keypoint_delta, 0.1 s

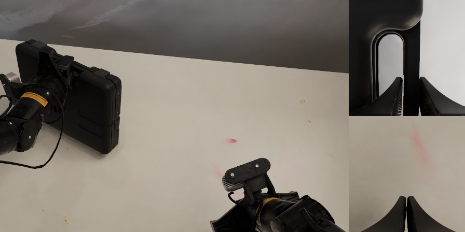R 132 620 209, -15 89 43, 94 -1 34, 0. L -240 527 504, 20 19 96, 10 -98 18, 14. Camera 736, 0 82 57, 100 0 0

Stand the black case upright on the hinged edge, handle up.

R500500500 L499508500497461498504435511
